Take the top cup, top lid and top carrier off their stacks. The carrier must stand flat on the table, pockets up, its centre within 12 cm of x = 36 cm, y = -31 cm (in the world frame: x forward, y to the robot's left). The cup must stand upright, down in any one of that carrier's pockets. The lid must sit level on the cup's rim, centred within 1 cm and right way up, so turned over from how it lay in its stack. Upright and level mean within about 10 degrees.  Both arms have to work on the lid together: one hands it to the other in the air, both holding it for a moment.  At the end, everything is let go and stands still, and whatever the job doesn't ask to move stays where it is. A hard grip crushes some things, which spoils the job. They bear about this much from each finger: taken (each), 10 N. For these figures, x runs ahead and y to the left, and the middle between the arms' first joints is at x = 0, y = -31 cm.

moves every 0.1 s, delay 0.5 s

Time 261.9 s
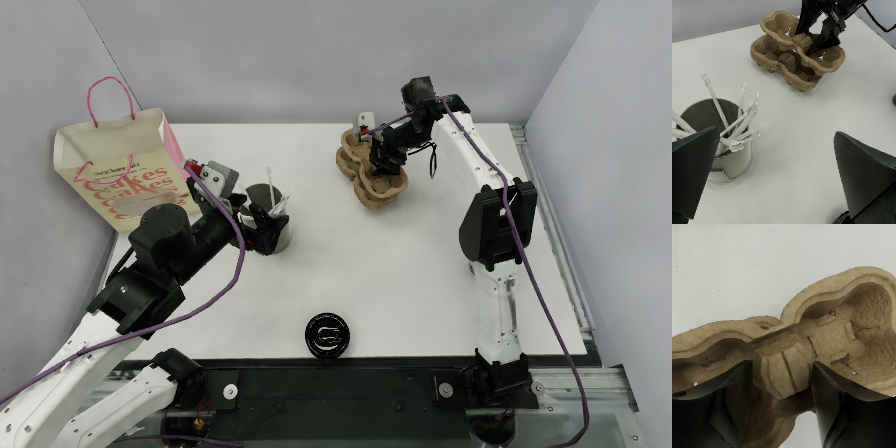C559 R524682400432572514496477597049 L470644344554516583584484448095

R488508459502493499500
R488509460502494500500
R488513460502494500500
R489517460502494499500
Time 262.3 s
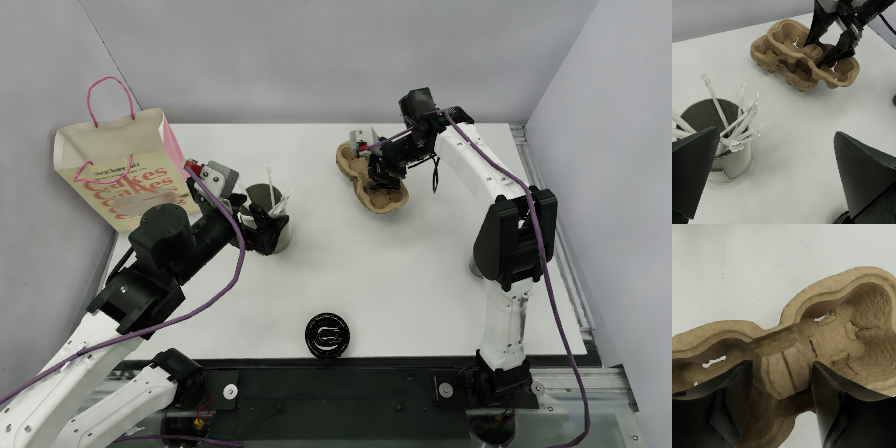C559 R522679386431572511491477597049 L470644344554516583584484448095

R490519462502494499500
R491525465502494499500
R492530469502495499500
R493534472501495499500
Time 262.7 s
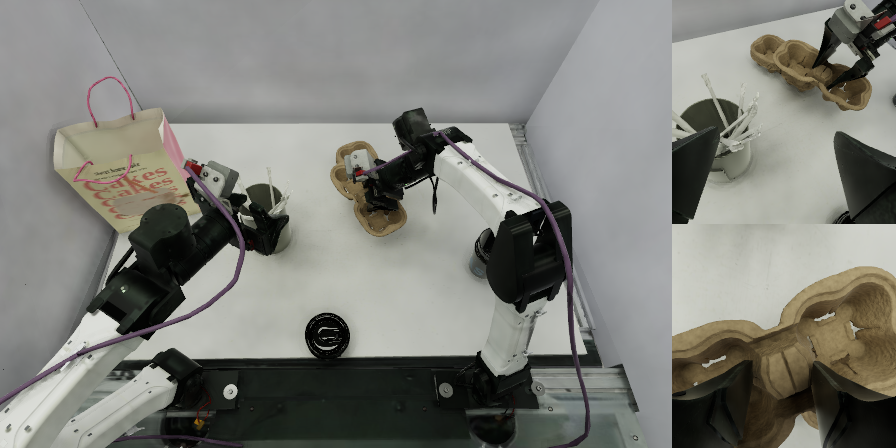C559 R519681373431572506485478596048 L470644344554516583584484448095

R494535480501496499500
R495532487502496499500
R496528493503497499500
R496525495503497499500
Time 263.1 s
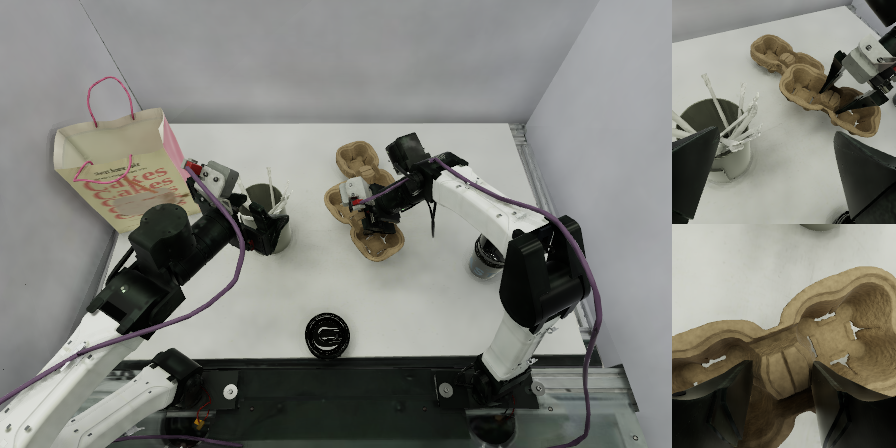C559 R517687360431572500479479596048 L470644344554516583584484448095

R496522495502497499500
R498522496501497499500
R499523496500497498500
R500525495500497498500
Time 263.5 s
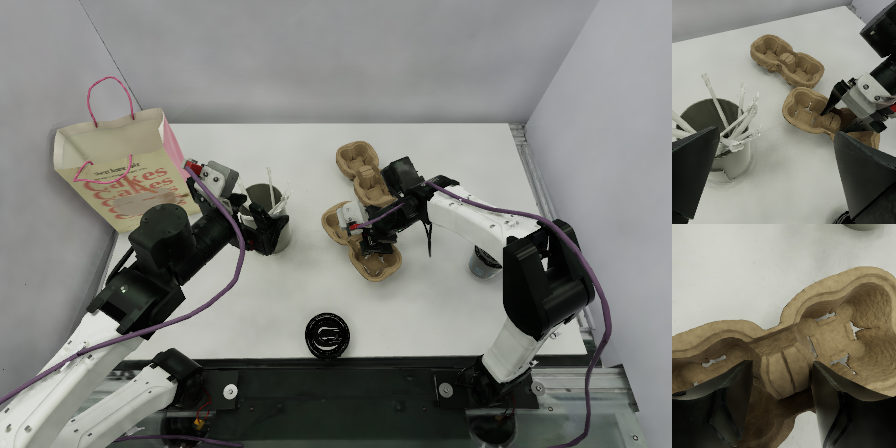C559 R516696353432573496475481595048 L470644344554516583584484448095

R500526494499497498500
R500527493499496497500
R500526494499496497500
R500524494499496498500
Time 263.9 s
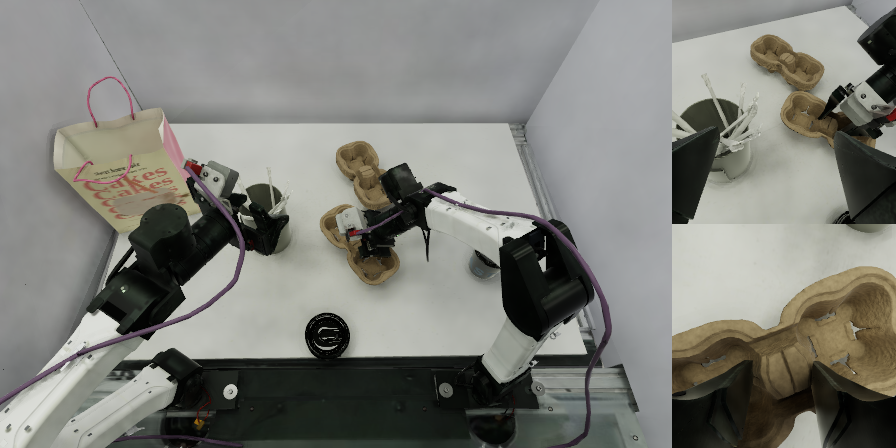C559 R515698353431572497474479594048 L470644344554516583584484448095

R500522494499496498500
R500521493499497498500
R500519493499497498500
R501518493498497498500
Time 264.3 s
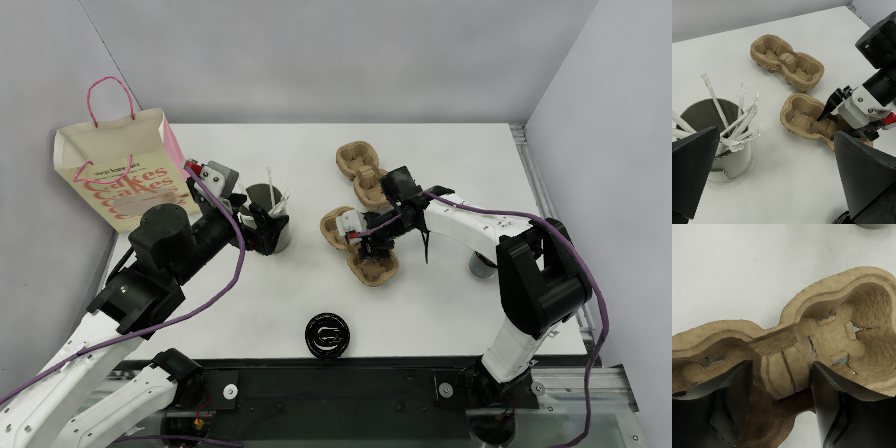C559 R515700353431572497474479594048 L470644344554516583584484448095

R501518493498497498500
R501518493498497498500
R501516493498497498500
R500510494
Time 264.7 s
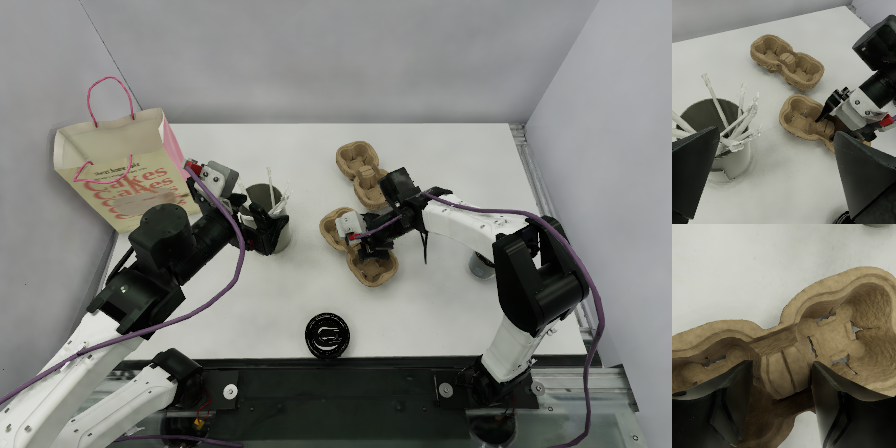C559 R514702353431572497474479594048 L470644344554516583584484448095

R498503498
hold
hold
hold
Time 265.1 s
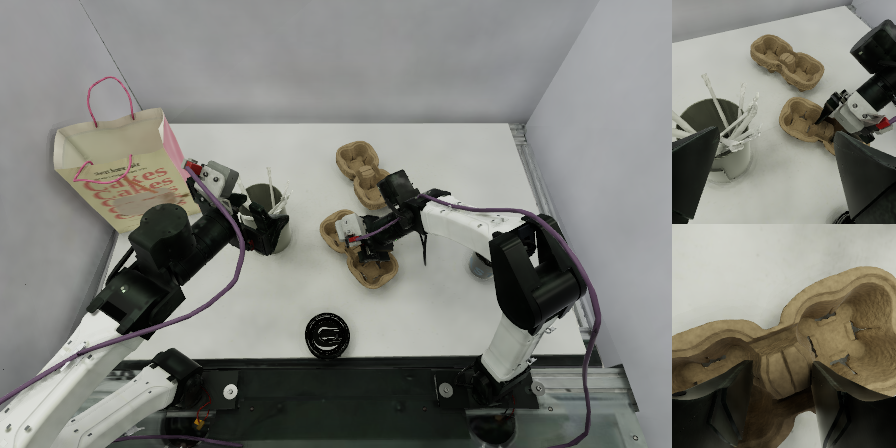C559 R515705352432573495472480594048 L470644344554516583584484448095

hold
R500499500500501500540
R501499500500501500540
R501499500500501500537
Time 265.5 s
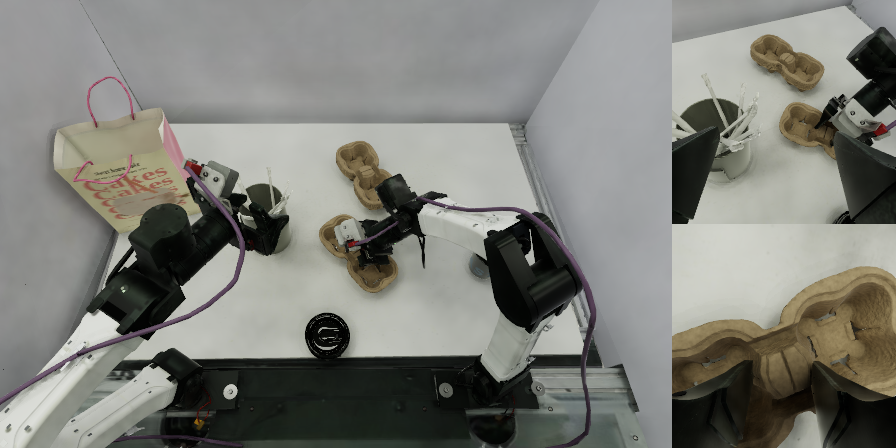C559 R515707351432574494470481593048 L470644344554516583584484448095

R501499500500501500509
R501499500500501500505
hold
hold
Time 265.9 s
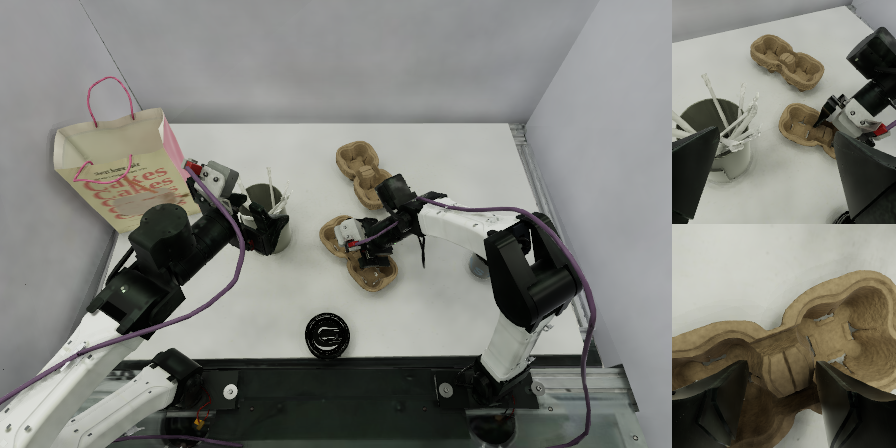C559 R514707351432573494470480593072 L470644344554516583584484448095

hold
R501481501
R503464500500501499500
R521446499498506493500
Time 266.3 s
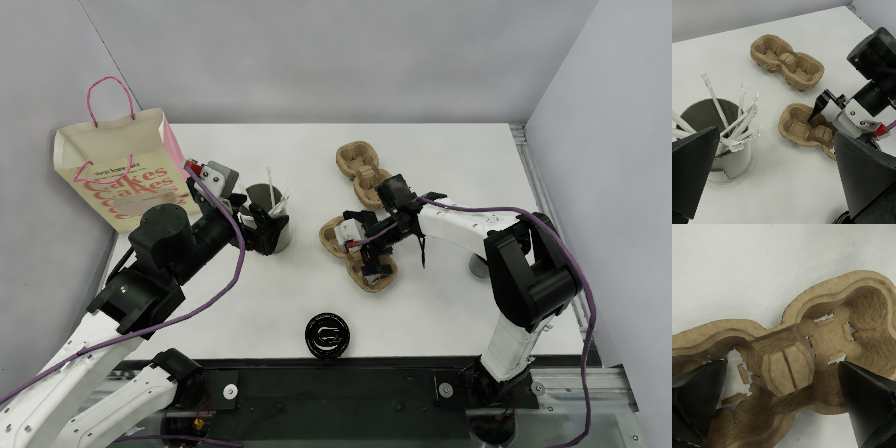C559 R515707351432573494470480593095 L470644344554516583584484448095

R537429501498512488500
R560430499496517482500
R579442494493521477500
R592460488489523473500
R597472483487523471500
R599479481487522470500
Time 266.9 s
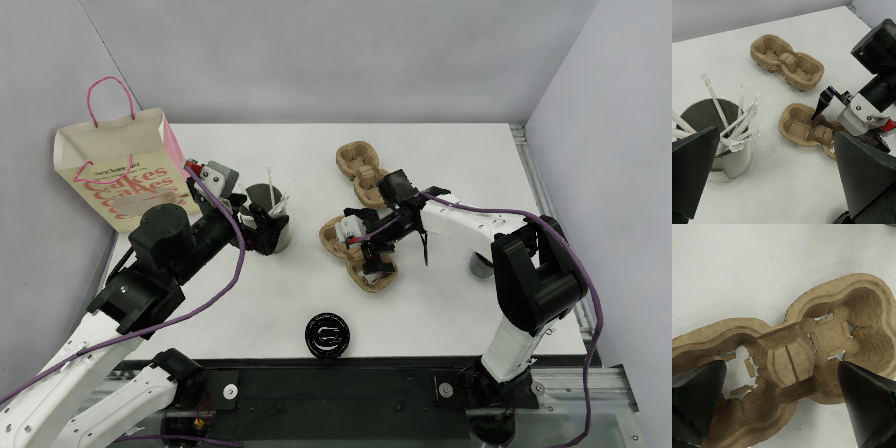C559 R516700350434574493471482594095 L470644344554516583584484448095

R601480481488522471500
R602483481490521471500
R602485482491520471500
R601489482491518471500
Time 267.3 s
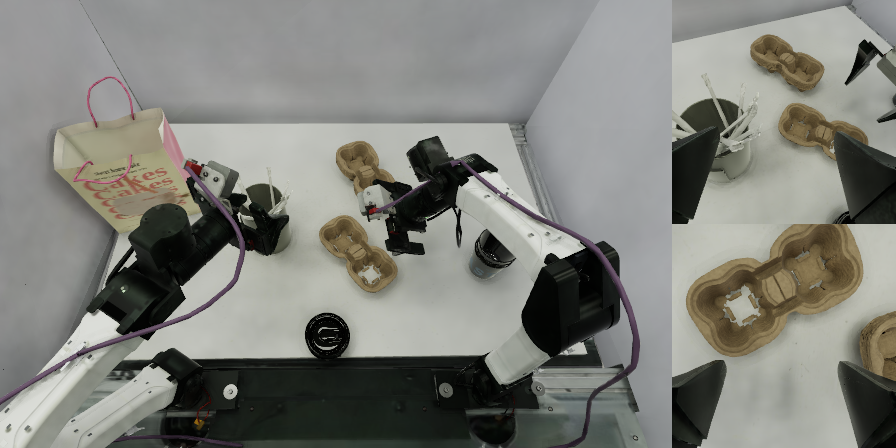C559 R534681352445583504487487598095 L470644344554516583584484448095

R599491483491517472500
R584493485492513475500
R569494488493509479500
R548495491494504484500
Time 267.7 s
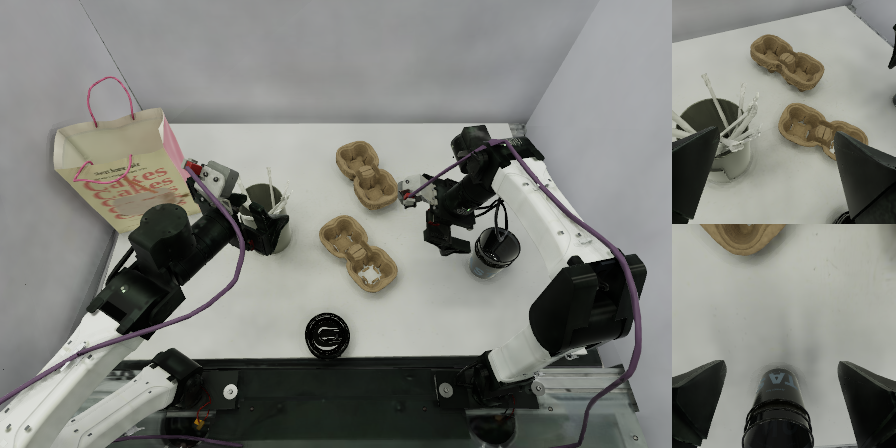C559 R561677350466594505509499600095 L470644344554516583584484448095

R535496494494502487500
R523496496495500491500
R517496497496499493500
R513495497496499494500
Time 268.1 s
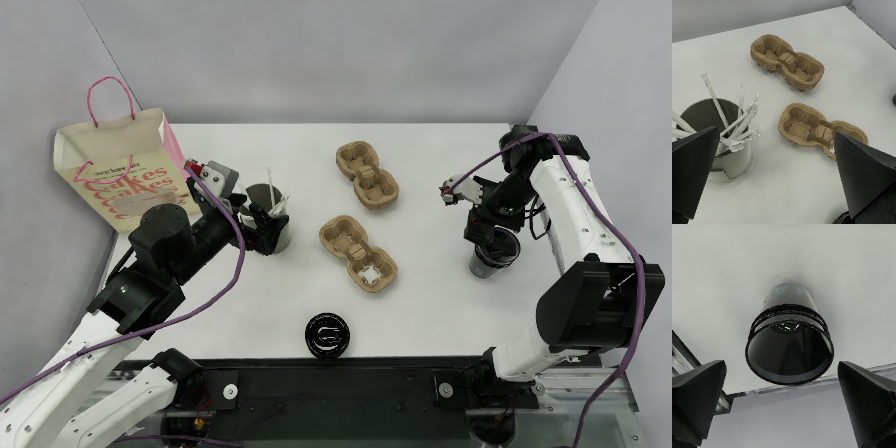C559 R587676346488599503530501595095 L470644344554516583584484448095

R511495497497499495500
R511495497497499495500
R510495497497499496500
R509496498497499496500
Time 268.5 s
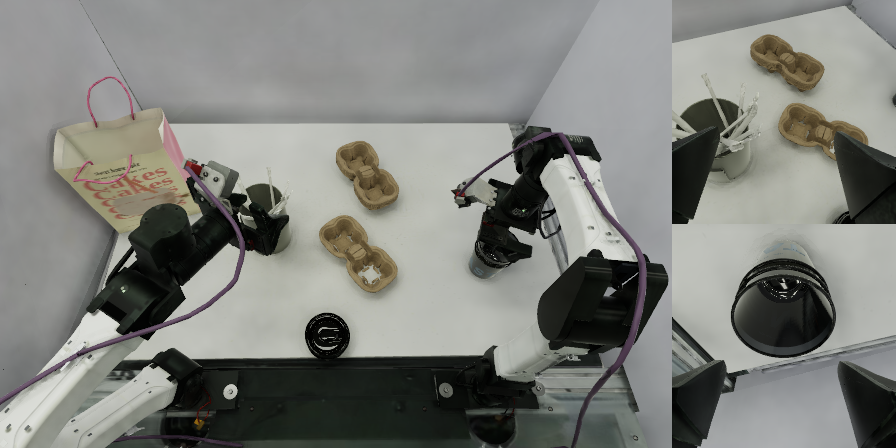C559 R595676345496600501534500594095 L470644344554516583584484448095

R506497498497499498500
R503499498
R501500498
hold
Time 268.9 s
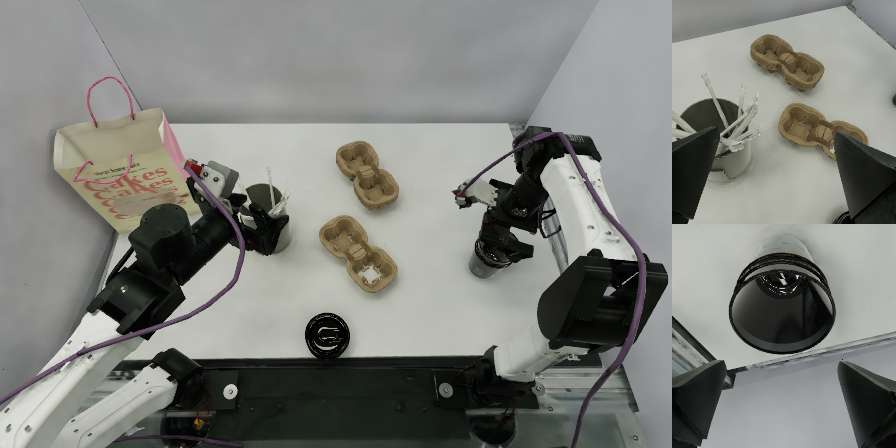C559 R596676345498600501533500594095 L470644344554516583584484448095

hold
hold
hold
R500512499
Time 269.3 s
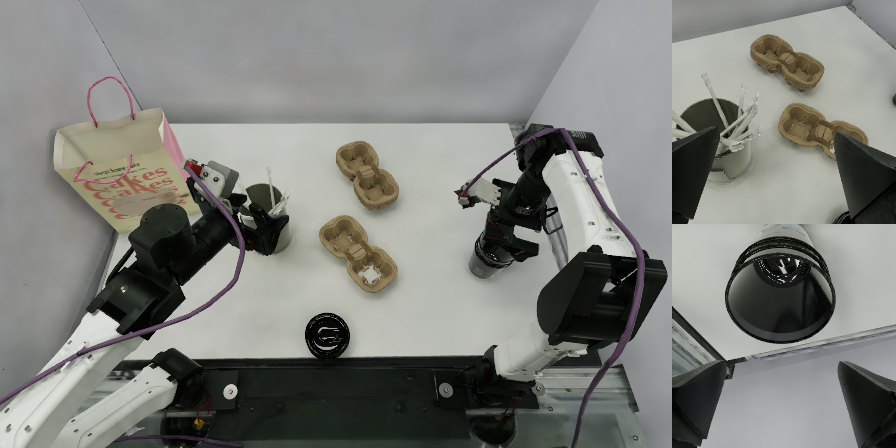C559 R598675345500600498533502595095 L470644344554516583584484448095

R501522498
R501523498
R497523500
R494518505504500500500
R492518505504500500500
R492516504504500500500
R490510506504500500500
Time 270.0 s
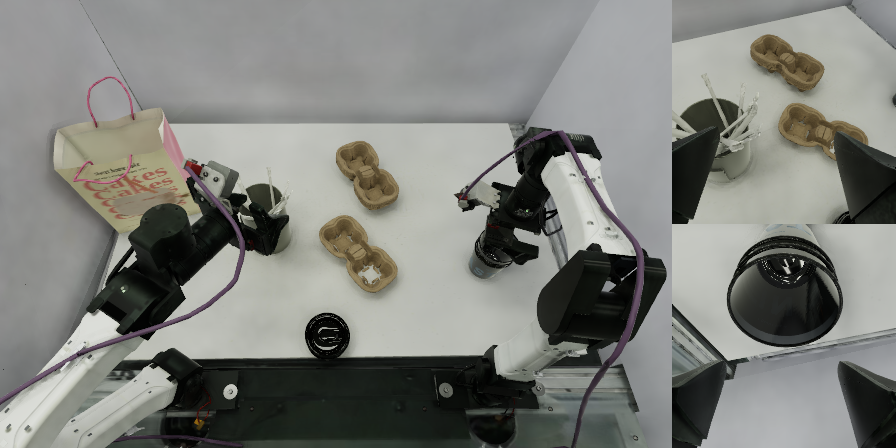C559 R598678344500600495533504594095 L470644344554516583584484448095

R488506506504501500500
R487504505503501500500
R487504503
R488504502
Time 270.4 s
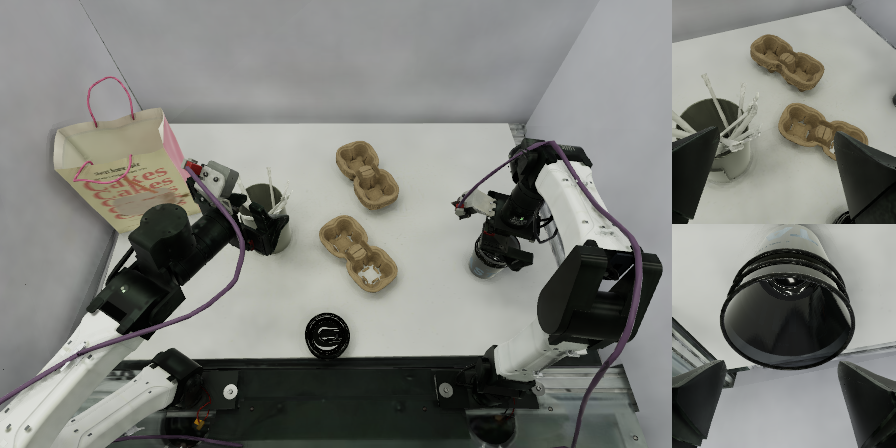C559 R598684343500600495532505594095 L470644344554516583584484448095

R488504502
R490504502
R492504501
R494504501
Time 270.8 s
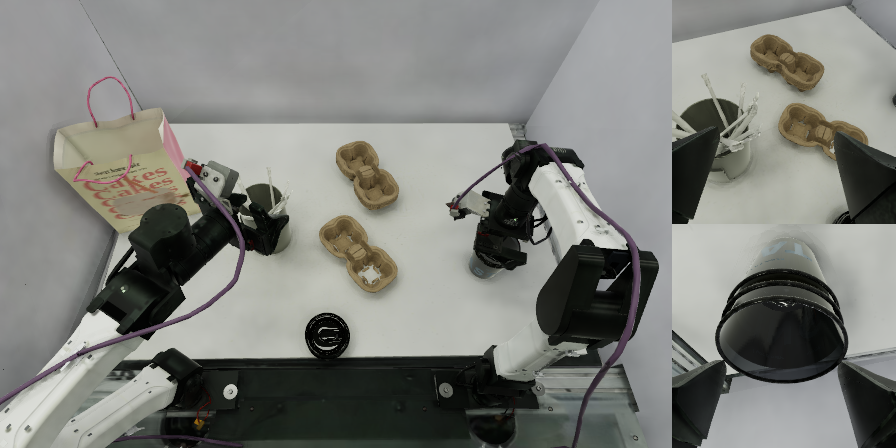C559 R596685345501600497531503595095 L470644344554516583584484448095

R495504501
R495504501
R495504501
R496504500
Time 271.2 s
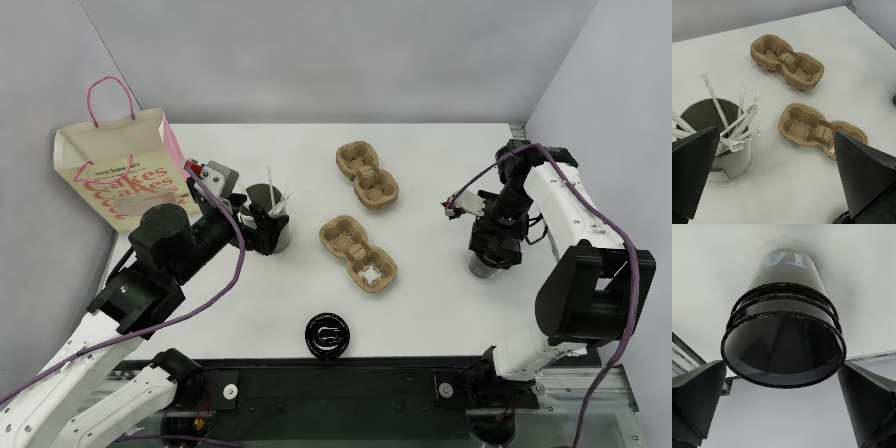C559 R594685345501600497531503595095 L470644344554516583584484448095

R497503499
R499502499
hold
hold
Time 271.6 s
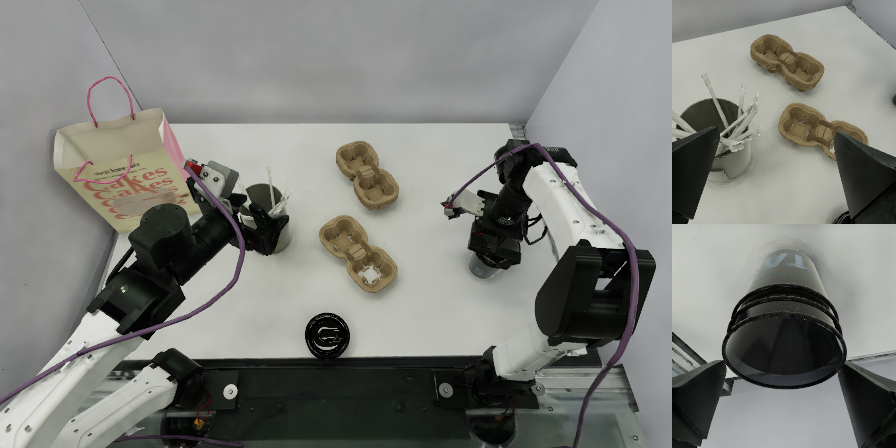C559 R594685345501600497532503595095 L470644344554516583584484448095

hold
hold
R499499499500500500494
R499500499500500500494
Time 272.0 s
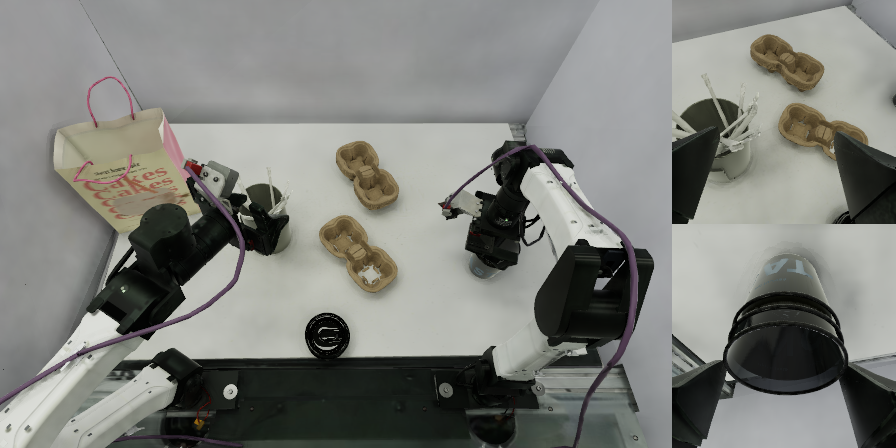C559 R593686345501600497533503594095 L470644344554516583584484448095

R499499500500500500488
R499499500500500500492
R500499500501500500494
hold
hold
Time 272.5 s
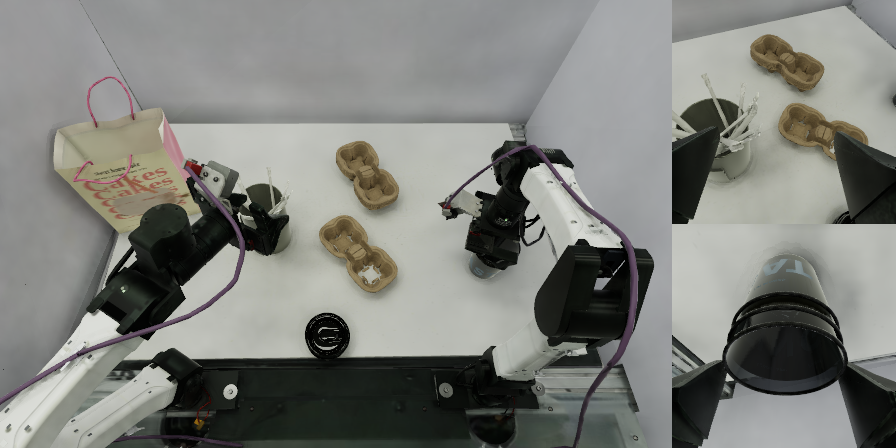C559 R593686345501600497533502594091 L470644344554516583584484448095

hold
hold
hold
hold
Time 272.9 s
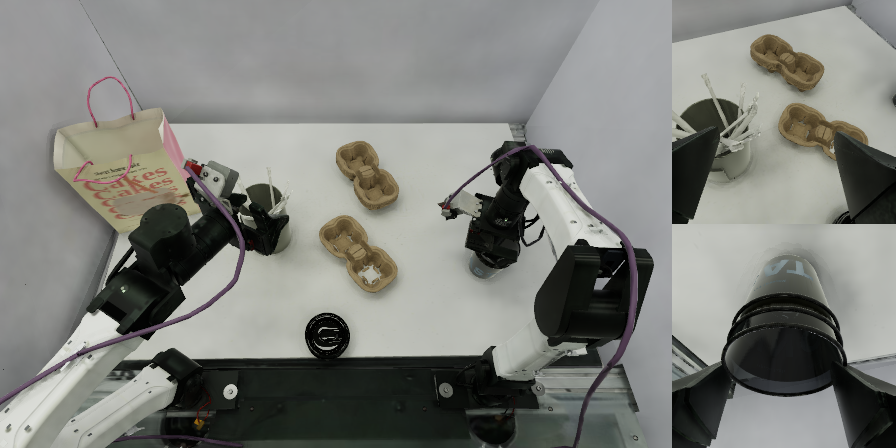C559 R593686345501600497533503594083 L470644344554516583584484448095

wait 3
R500485498502500500500 L503505494499504505500
R499469496505500499500 L507510489497509510500
R499446494510500498500 L511518481495515519500
R498426493513500498500 L515523475494520524500
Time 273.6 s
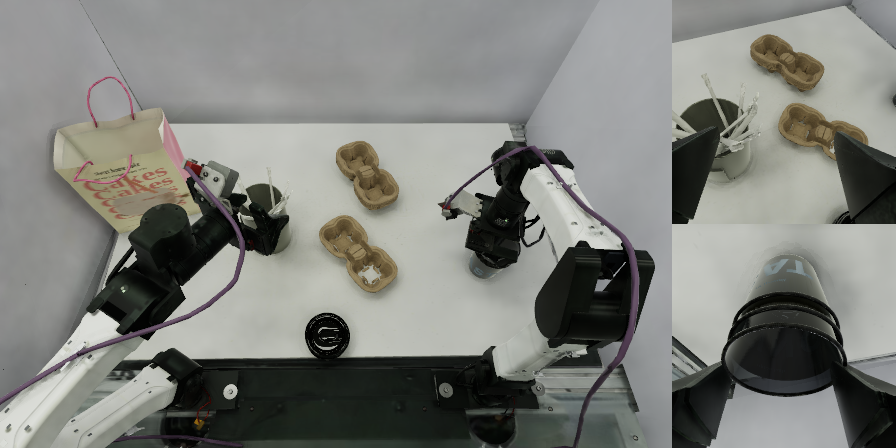C559 R593686345501600498533502594083 L470644344554516583584484448095

R486424492514499497500 L517525470494524528500
R473433489513498497500 L516528467493525530500
R451463488507496498500 L514530466493526532500
R438485491502496499500 L513531466493526532500
R431499496499497500500 L510532467493526532500
R429504501499498500500 L508533467493525532500
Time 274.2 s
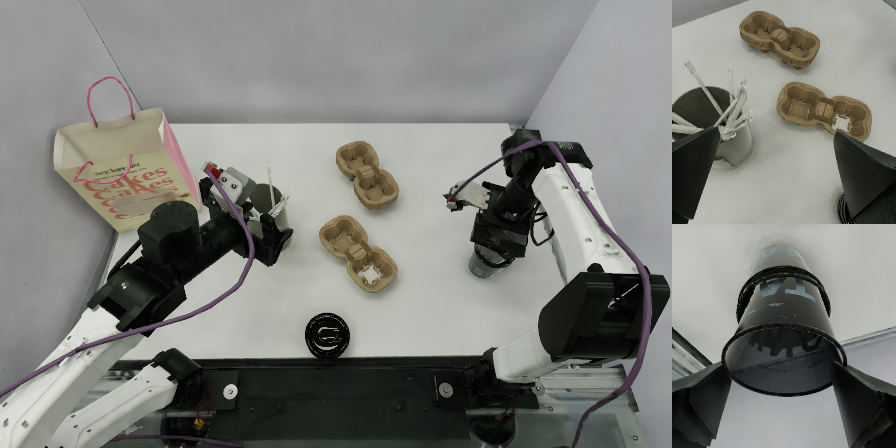C559 R592672345501599510532490594083 L473648340560528575579494439095

R429507504497499500500 L507531467493525532500
R428510506496500501500 L506529468494525531500
R428514508495500500500 L504529471494524532500
R428518507494499500500 L501530472494524532500
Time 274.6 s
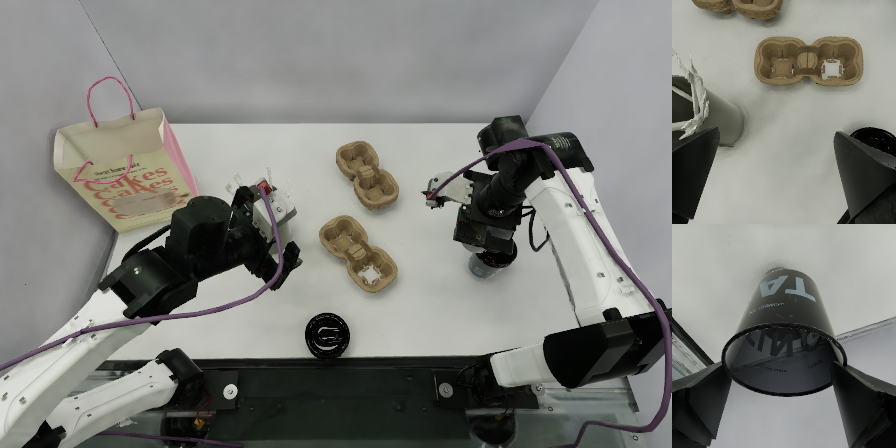C559 R575660342499598519522482596083 L480657332564552556561509421095

R434527507493498498500 L500530474495523532500
R438535505492498497500 L500530474495524532500
R456536505493499497500 L498530476495524532500
R468534507494499498500 L498530477495524532500
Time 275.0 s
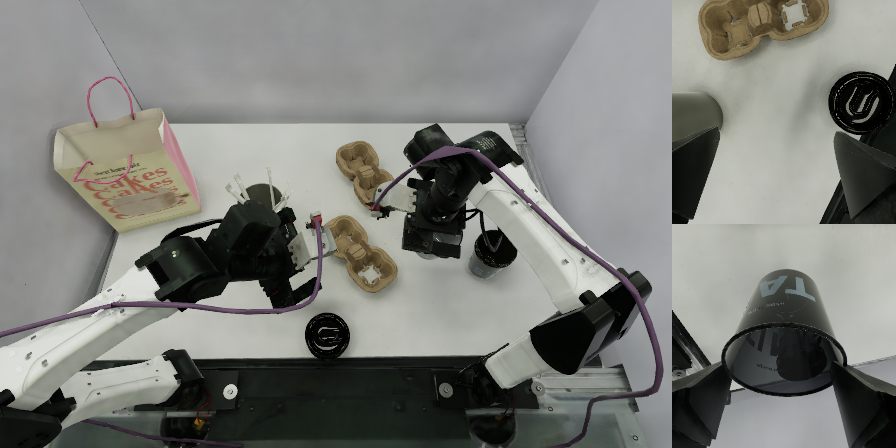C559 R551663340497599514514487598083 L485666322559574534534516407095

R482524508496500499500 L496530480495523531500
R488517507 L494530481494523531500
R491510506 L492528484494521528500
R494507505 L489520490495517523500
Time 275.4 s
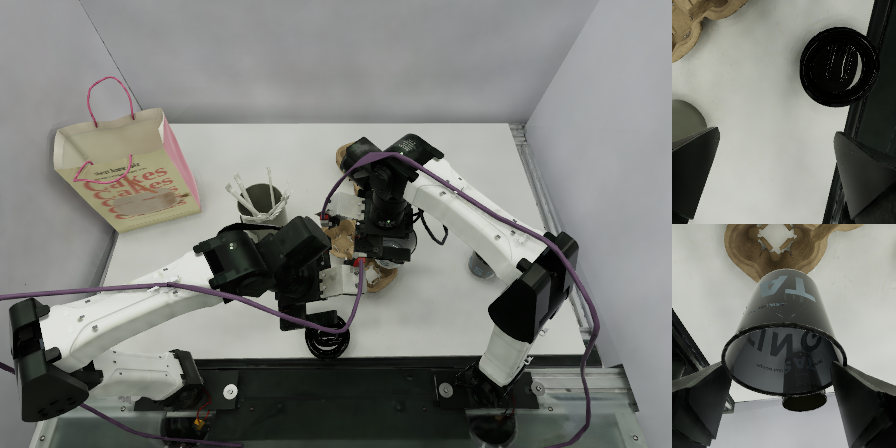C559 R531672340500600505508495600083 L489676314541590516505515401095

R496507504 L488508495498512516500
R497507503 L488501498499509511500
R497506503 L489498498499506508500
R498506503 L489497499499504507500
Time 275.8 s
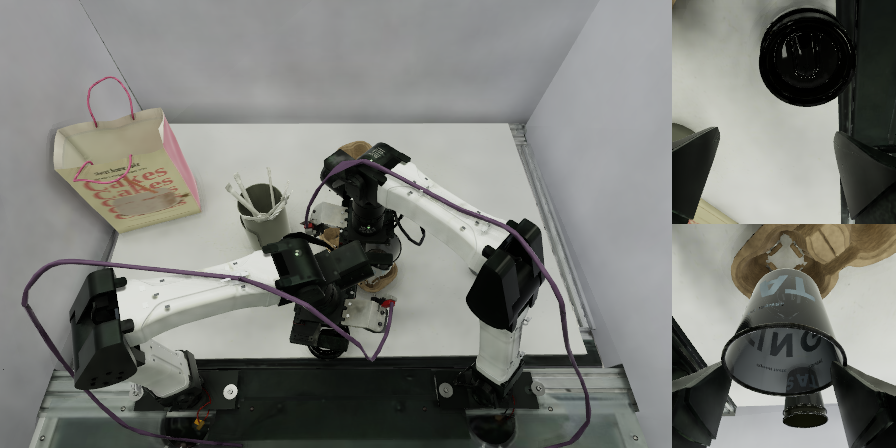C559 R527679341503600500507500600083 L492685309520598505482509402095

R498506503 L490496499500502506500
R498505503 L490496499500502506500
R498502502 L490496498500502506500
R499499502 L490496498500502505500
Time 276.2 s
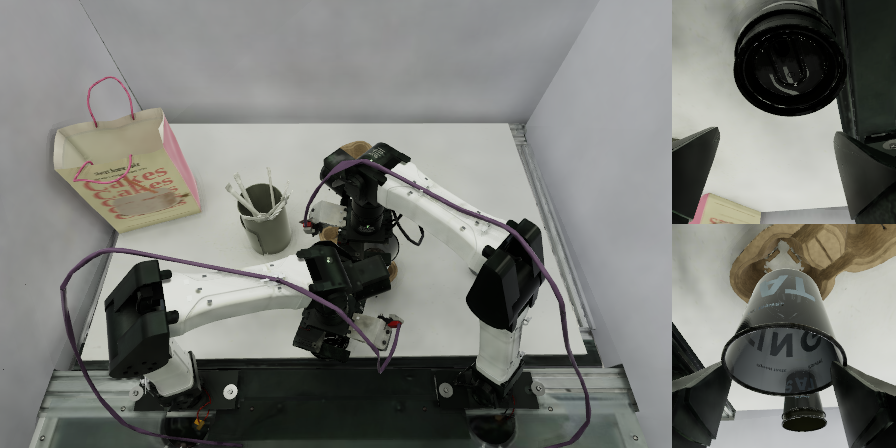C559 R526679341501600501507499600083 L493692307504600500468501405095

R499497501 L491497498499501505500
R499497501 L493498498499501504500
R500497501 L495498499
R500497501 L498499500
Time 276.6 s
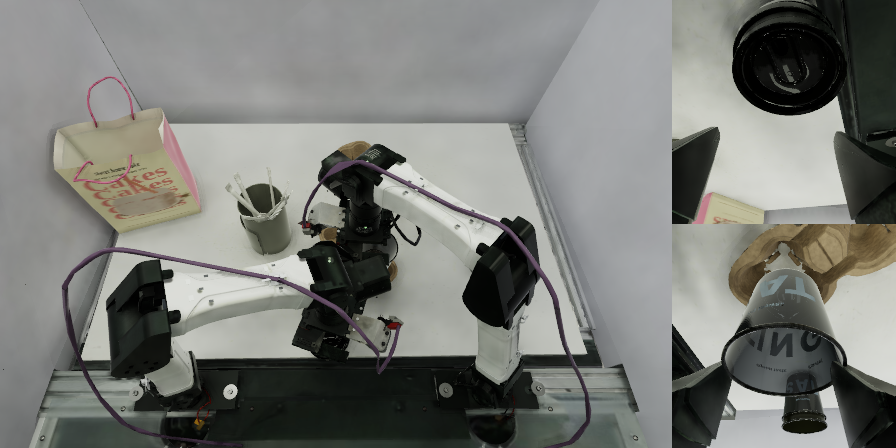C559 R525681342503600499507500600083 L492692307503600500467501406095

R499497501
R499497501
R500498501
hold
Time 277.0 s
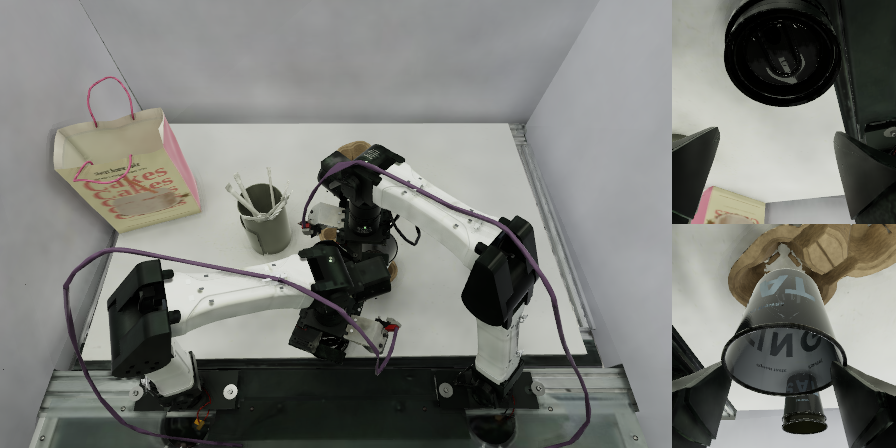C559 R525681342503600499507501600083 L491691307499600500465499406095

hold
hold
R499505500 L501509498
R498510501 L501517496
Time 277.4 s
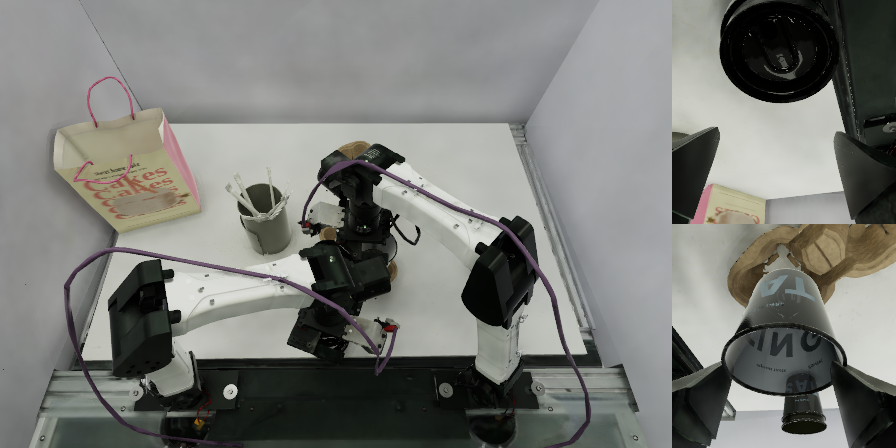C559 R525681342502600500507500600083 L490691306498600499465499406095

R498515501 L502524496499499498500
R500520500 L501531494
R502518498 L502525496
R502516497 L507522495
R501513498 L509519494
R502514497 L509518493
R503513497 L507515493
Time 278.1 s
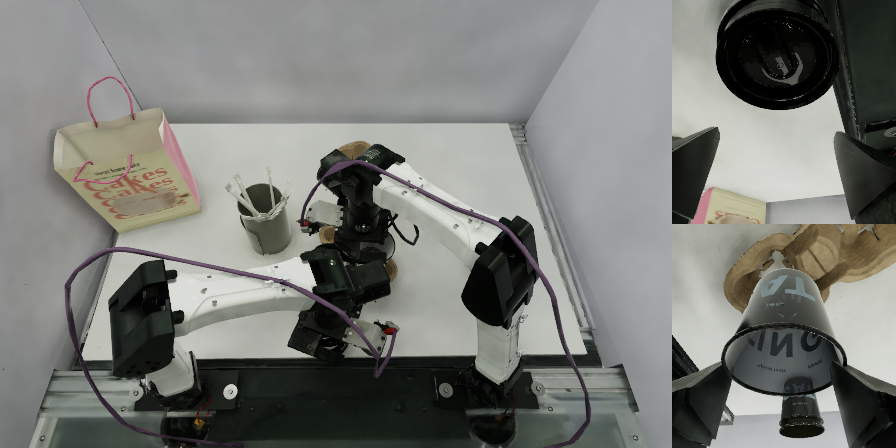C559 R524682343501600501507499600083 L490694306498600499464499407095

R503513497 L506512493498498499500
R502511497 L505509493
R503510497 L506506493
R502511497 L507505493498498499500
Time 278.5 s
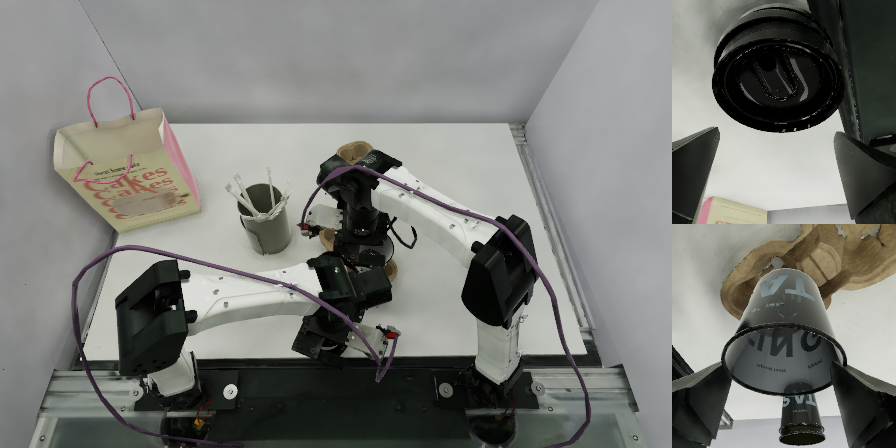C559 R524685343501600501507499600083 L492699306499600500464499407095

R502512497 L508504493498498499500
R502512497 L510502494498498498500
R501512497 L509501494499498497500
R501511498 L506500495499498497500
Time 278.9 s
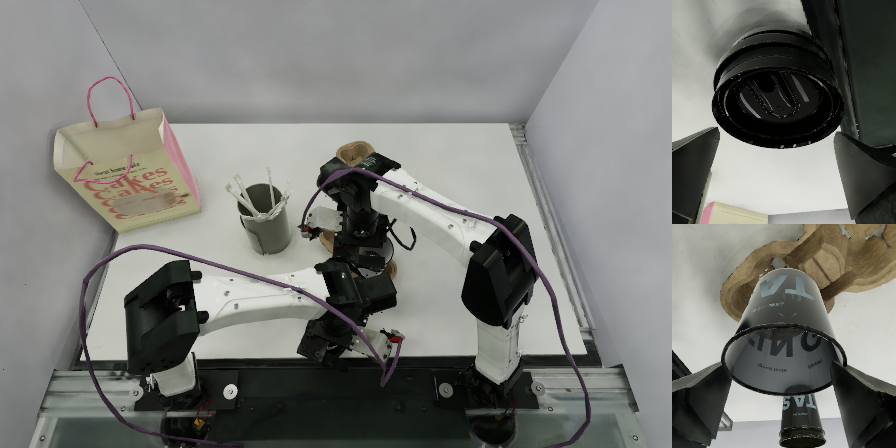C559 R524686343501600501507499600083 L494701305499600500463499407095

R500510498 L504501495498498498500
R500510498 L504501496498497498500
R500510498 L504501496498497498500
R499509499 L504501497498498498500
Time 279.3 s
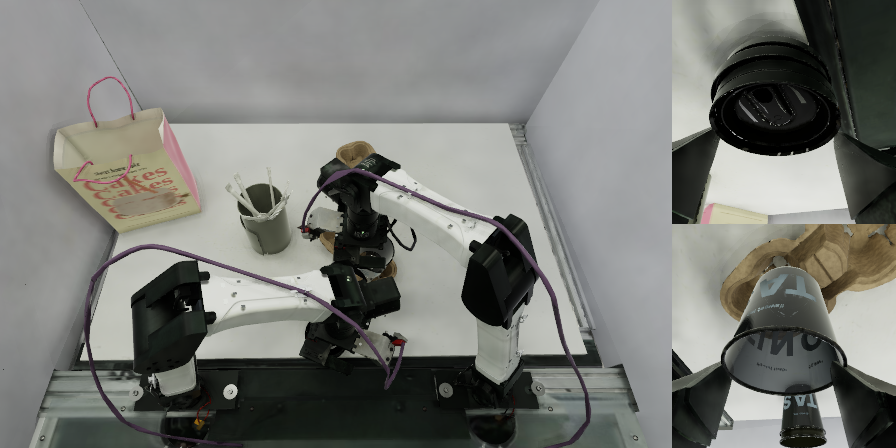C559 R524687343502600501508499600083 L495702304498600499463498407095

R498503500 L504501497498498498500
L503501498
L502500498
R502499498
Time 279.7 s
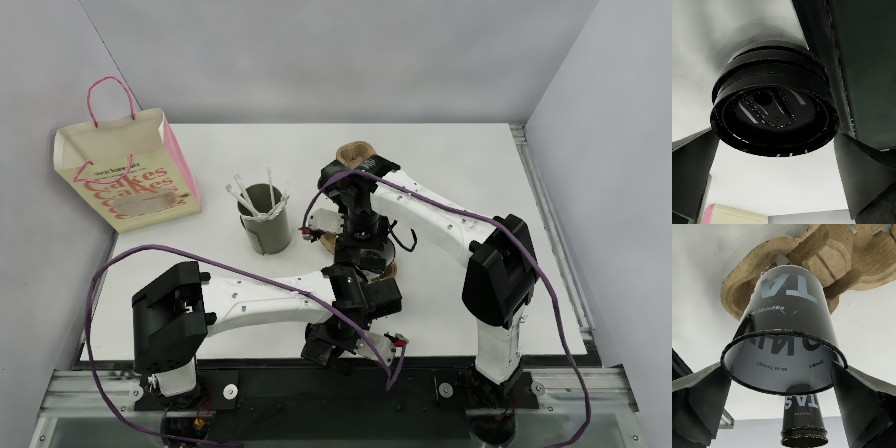C559 R525687342502600500508499600083 L495702304498600499463499407095

R503499498
R502499498
R502498498
R502499498
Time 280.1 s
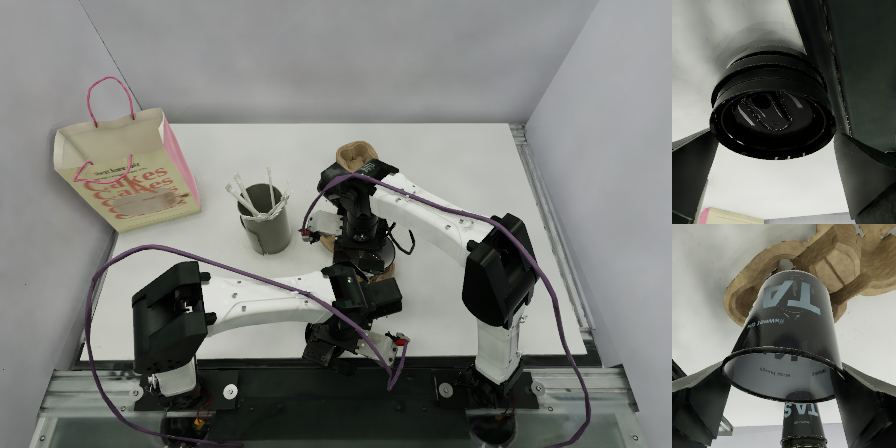C559 R524690343501600501508499600082 L496702303500600498465498406095

R501499499
hold
hold
hold
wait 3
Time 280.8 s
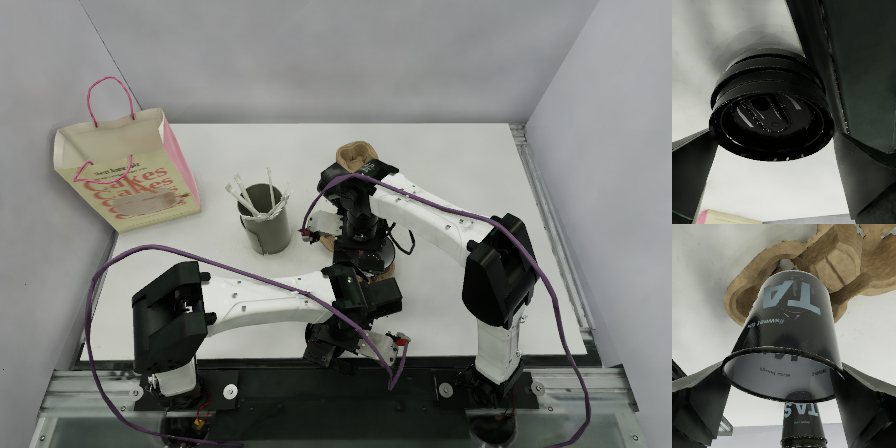C559 R524690343501600501508499600082 L496702303500600497465498406095

hold
R499496502499499499500
R498494503497499497500
R496493504494499495500
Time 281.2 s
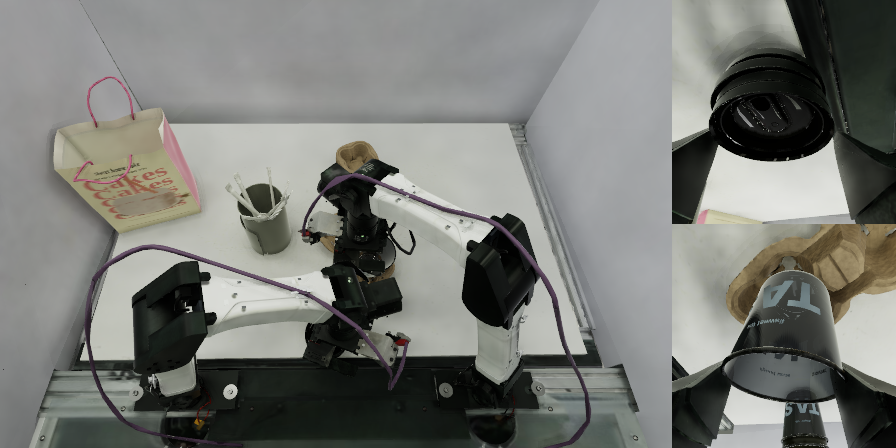C559 R524690342502600500508500600082 L496702303500600497465498406095

R497496503492500493500
R500499499490500492500
R503500495489500491500
R504499493491500493500
R504498493492500494500
R505499493494500496500
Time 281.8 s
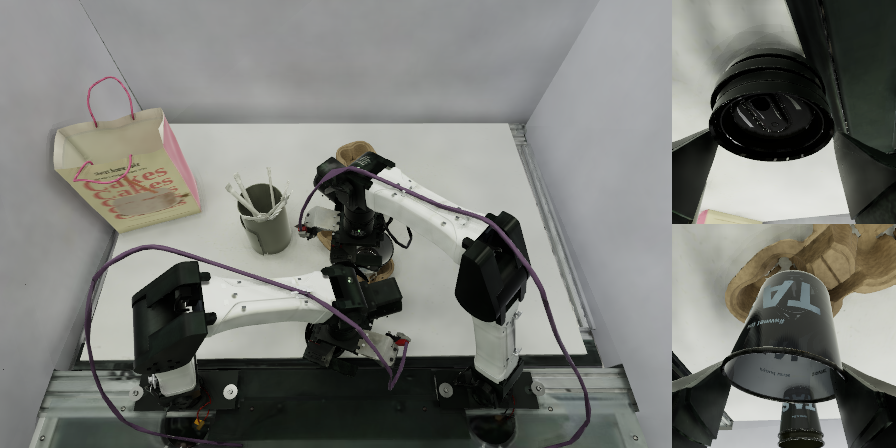C559 R523687344502600500508500600082 L496702303500600497465498406095

R504499494495500497500
R503501494496500498500
R502501496497500499500
R501502497
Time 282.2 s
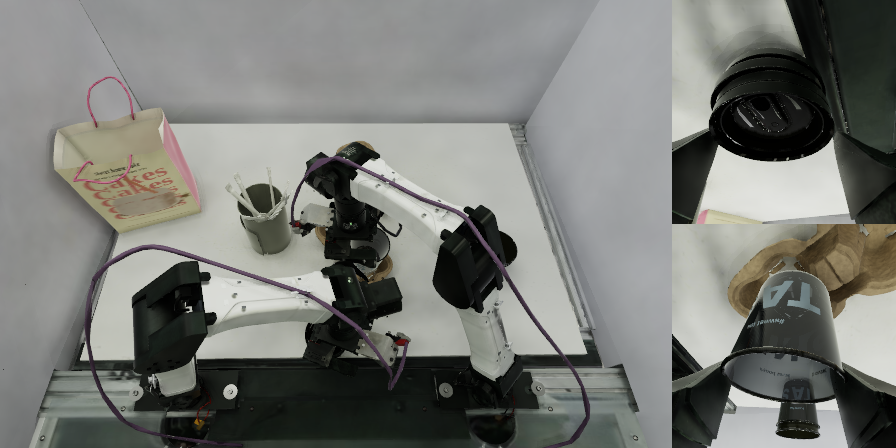C559 R521687345509599492508507599082 L496702303500600497465498406095

hold
hold
hold
hold
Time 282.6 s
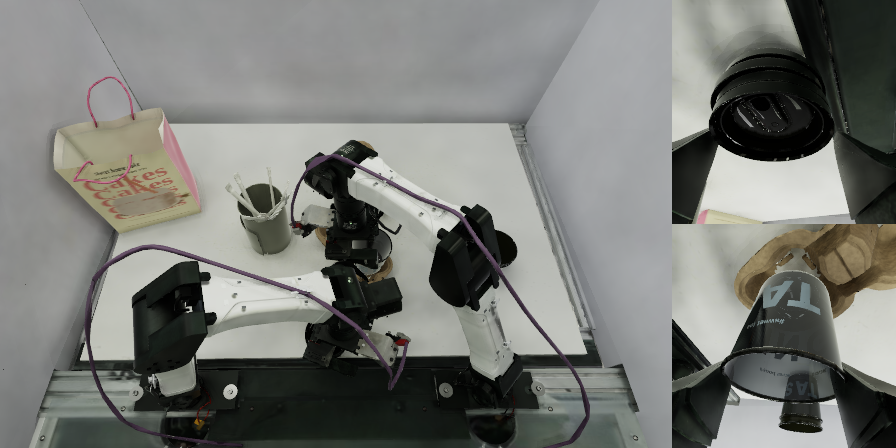C559 R522686344512599489508510599082 L496702303500600497465498406095

R500500501
R499499502501500501500
R498500503
R497499504502500502500
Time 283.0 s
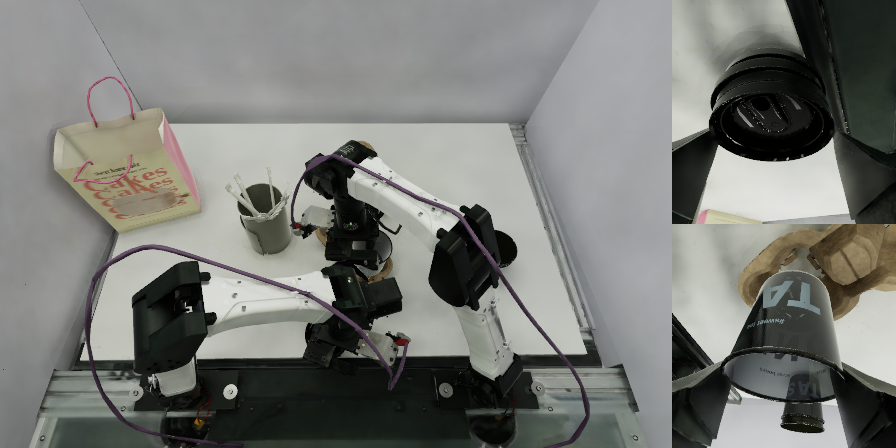C559 R522687343512598487508512599082 L496702303500600497465498406095

R497501505
R497503505502500501500
R497504505
R497506505501500501500
R497505505
R497504505
R497503505
R497501505
R497501505
R497501505
R497501504
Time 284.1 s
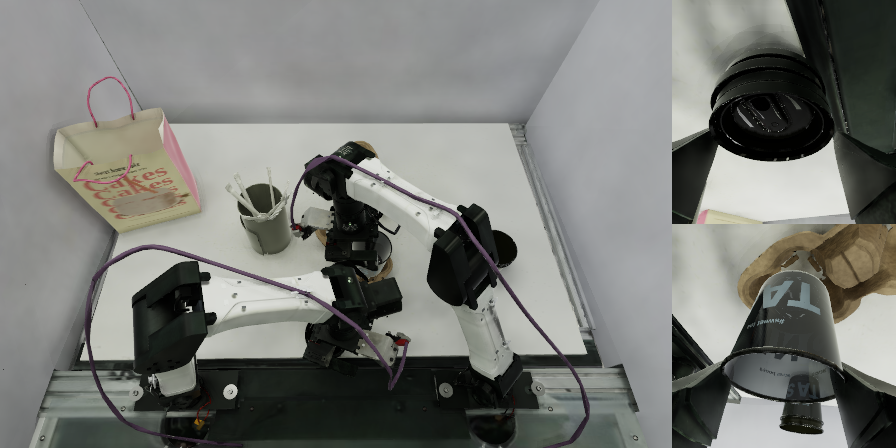C559 R522688344513598487508513599082 L496702303500600497465498406095

R497501503
R498501503
R498501503
R499500502
hold
